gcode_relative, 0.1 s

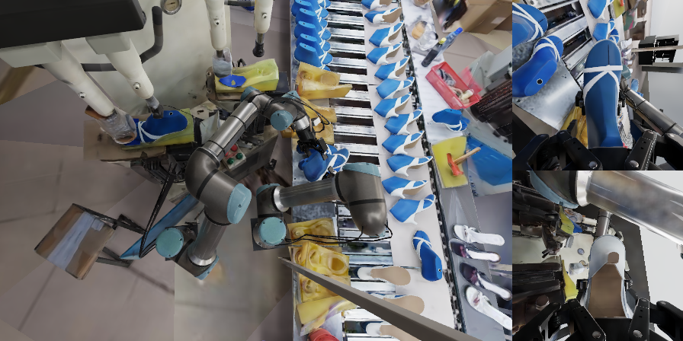R 264 -487 290, 57 61 56, -38 -41 83, 71. L 297 -457 324, -71 -44 -55, -37 -43 83, 87. Camera -25 -84 1347, 27 -8 -96, -10 -99 5

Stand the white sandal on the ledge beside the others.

T1 G91 G1 X0.0 Y0.0 Z0.0 A0.0 B0.0 C0.0 S31.4
T2 G91 G1 X0.0 Y0.0 Z0.0 A0.0 B0.0 C0.0 S46.2
